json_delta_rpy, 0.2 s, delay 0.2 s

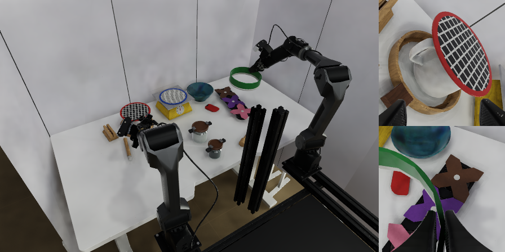R 398 -335 232, 64 29 -71, 41 -91 0, 6. L 427 235 118, 88 -17 -43, 22 -67 71, 56. Camera -393 497 848, 64 -40 -66, -53 -85 0

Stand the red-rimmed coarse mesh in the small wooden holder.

{"right": {"grip": 0.00}, "left": {"position": {"x": 4.4, "y": -1.9, "z": 1.8}, "rotation": {"roll": -7.9, "pitch": -1.2, "yaw": 1.8}, "grip": 0.59}}
